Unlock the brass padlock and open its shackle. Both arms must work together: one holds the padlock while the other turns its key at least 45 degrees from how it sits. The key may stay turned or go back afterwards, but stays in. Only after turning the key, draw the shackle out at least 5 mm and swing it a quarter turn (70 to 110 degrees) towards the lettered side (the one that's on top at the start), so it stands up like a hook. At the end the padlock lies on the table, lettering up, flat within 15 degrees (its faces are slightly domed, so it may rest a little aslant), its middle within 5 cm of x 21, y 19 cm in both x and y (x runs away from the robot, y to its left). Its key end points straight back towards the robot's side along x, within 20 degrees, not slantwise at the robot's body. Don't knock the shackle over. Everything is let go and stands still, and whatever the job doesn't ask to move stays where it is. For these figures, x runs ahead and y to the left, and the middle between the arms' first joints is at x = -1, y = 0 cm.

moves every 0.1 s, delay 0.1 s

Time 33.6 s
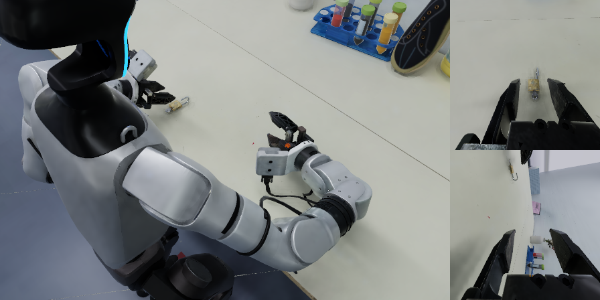C553 R522644376452519586502403523050e524625304 L467657411568553551562496422042e415644352

hold
hold
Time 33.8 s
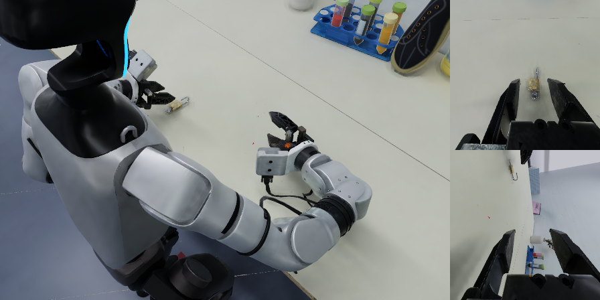C553 R522644376452519586502403523050e524625304 L467657411568553551562496422042e415644352

hold
hold
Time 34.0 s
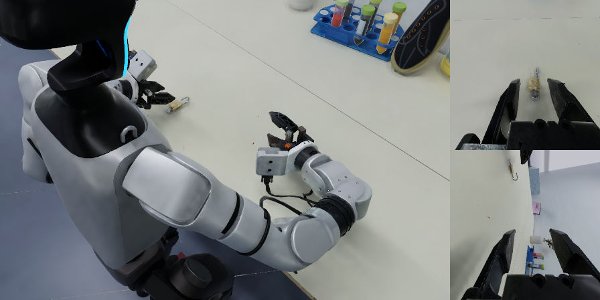C553 R522644376452519586502403523050e524625304 L467657411568553551562496422042e415644352

hold
hold
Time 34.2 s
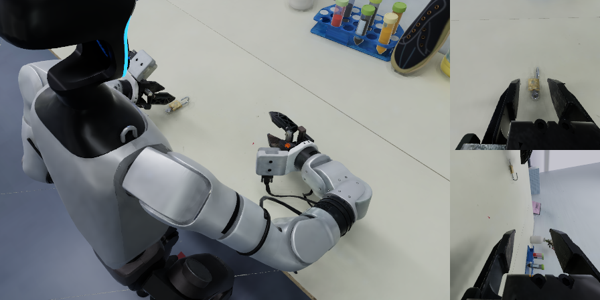C553 R522644376452519586502403523050e524625304 L467657411568553551562496422042e415644352

hold
hold
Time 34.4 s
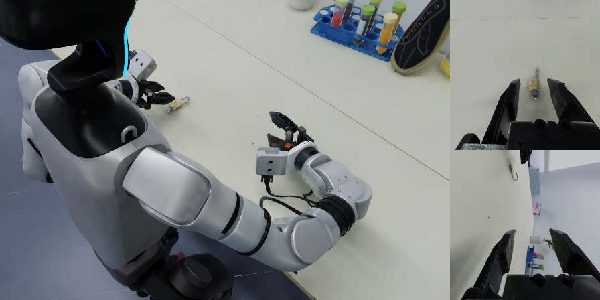C553 R522644376452519586502403523050e524625304 L467657411568553551562496422042e415644352

done
